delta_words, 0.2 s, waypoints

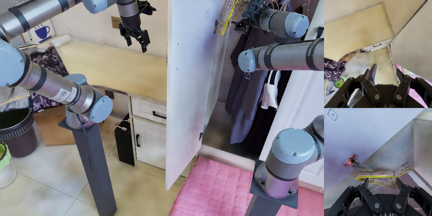R 327 409 1108, -40 19 90, 51 -76 39, 88. L -106 528 1016, 12 98 14, 75 0 -66, 88. Camera 974, 0 65 76, 100 0 0

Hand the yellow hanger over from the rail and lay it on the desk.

R right 7 down 38 away 42 tipaway 14 cw 3 tipright 18 L right 0 tipaway 0
